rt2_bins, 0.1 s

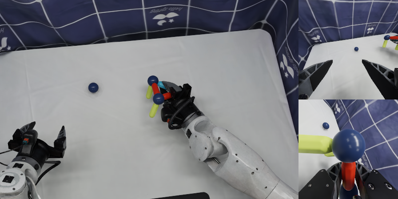R 475 -57 107, 85 41 -32, 47 -33 82, 18. L 360 296 163, 79 -23 -57, -28 -96 0, 80. Camera 19 42 1229, 35 -4 -94, -11 -99 0

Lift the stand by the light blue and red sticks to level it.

0 129 128 128 120 118 133 219 128 128 128 128 128 128 0
